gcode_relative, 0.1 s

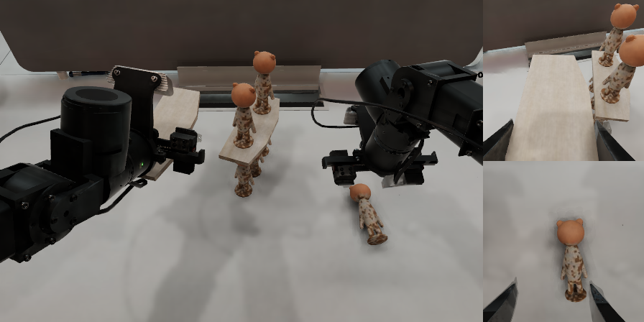R 460 -203 104, 21 -2 -98, 0 -100 2, 65. L 465 124 221, 86 -22 -46, -25 -97 0, 69. Camera 71 8 603, 66 0 -75, 0 -100 0

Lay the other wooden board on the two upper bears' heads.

T1 G91 G1 X1.6 Y-5.1 Z-2.3 A-0.1 B1.6 C0.9 S65.9
T2 G91 G1 X13.9 Y-9.1 Z19.3 A0.2 B0.7 C-0.8 S28.4
